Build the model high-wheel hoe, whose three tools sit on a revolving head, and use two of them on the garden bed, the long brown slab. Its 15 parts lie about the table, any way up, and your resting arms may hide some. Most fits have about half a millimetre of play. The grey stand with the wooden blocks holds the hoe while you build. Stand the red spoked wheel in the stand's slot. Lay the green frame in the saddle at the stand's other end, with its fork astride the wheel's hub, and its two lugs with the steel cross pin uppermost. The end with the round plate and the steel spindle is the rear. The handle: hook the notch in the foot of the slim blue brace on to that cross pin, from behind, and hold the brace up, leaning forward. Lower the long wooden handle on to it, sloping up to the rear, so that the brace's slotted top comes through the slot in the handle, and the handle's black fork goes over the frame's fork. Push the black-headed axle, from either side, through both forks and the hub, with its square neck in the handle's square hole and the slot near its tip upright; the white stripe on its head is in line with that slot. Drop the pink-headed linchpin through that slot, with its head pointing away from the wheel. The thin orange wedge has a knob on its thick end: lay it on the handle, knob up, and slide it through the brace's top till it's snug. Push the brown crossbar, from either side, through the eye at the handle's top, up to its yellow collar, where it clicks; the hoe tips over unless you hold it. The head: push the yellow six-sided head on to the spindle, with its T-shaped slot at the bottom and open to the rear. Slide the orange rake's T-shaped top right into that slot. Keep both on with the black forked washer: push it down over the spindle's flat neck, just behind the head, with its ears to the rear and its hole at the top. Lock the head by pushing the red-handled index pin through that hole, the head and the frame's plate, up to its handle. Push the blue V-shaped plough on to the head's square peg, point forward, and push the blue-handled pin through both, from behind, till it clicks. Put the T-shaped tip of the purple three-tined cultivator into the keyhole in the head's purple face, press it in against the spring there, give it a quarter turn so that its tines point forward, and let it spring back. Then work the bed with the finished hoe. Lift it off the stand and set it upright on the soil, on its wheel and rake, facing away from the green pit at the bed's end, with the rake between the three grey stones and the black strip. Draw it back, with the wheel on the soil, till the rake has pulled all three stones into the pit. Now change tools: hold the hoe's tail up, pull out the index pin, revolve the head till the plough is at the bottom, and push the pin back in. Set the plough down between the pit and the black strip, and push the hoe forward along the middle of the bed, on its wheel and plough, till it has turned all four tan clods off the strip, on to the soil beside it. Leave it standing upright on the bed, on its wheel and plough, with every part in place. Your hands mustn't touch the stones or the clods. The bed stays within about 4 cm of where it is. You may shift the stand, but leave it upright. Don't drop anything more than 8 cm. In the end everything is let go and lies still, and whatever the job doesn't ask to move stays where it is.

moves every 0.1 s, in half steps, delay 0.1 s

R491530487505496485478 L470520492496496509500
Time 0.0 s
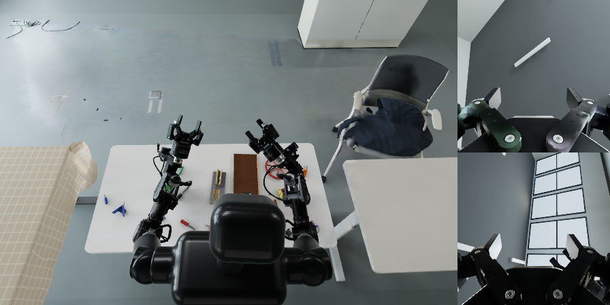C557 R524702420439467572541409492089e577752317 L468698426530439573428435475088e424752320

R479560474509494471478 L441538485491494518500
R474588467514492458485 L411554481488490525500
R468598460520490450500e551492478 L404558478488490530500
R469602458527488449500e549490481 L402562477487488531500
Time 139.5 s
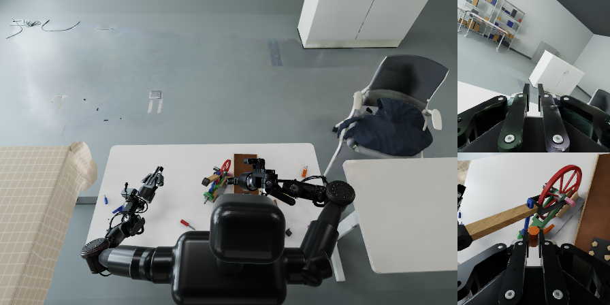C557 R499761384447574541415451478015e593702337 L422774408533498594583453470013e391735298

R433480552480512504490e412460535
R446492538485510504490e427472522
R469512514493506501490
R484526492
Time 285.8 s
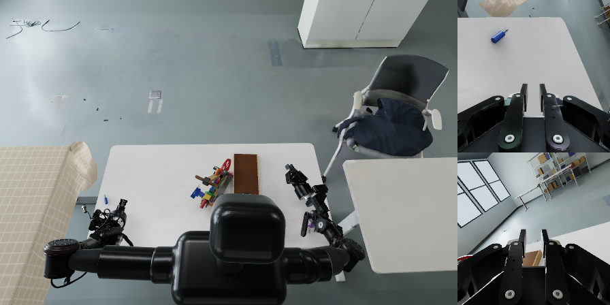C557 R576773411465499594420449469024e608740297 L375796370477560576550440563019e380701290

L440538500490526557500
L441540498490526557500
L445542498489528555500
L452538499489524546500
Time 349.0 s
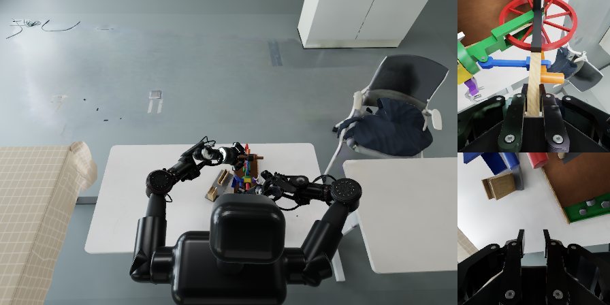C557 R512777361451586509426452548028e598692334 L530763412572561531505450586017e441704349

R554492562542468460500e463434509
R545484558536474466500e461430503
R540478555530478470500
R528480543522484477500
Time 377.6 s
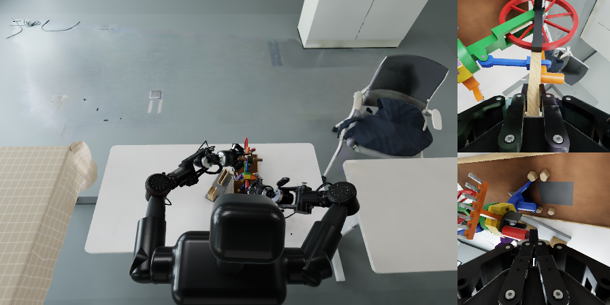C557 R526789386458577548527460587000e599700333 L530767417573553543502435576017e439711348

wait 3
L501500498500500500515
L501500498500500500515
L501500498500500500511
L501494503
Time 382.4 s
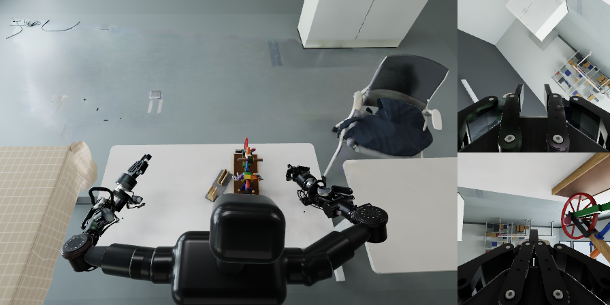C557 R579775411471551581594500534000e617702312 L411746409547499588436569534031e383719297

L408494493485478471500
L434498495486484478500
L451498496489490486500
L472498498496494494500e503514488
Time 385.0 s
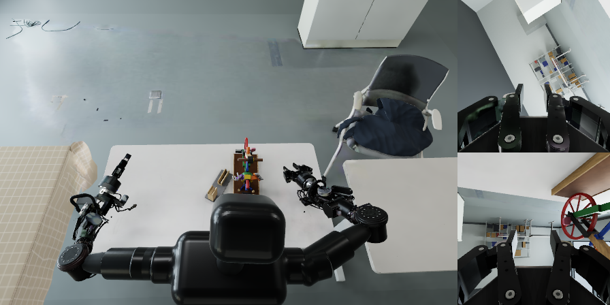C557 R579775411470551581594500534049e617702312 L392745408533501594449585517031e383721290

done
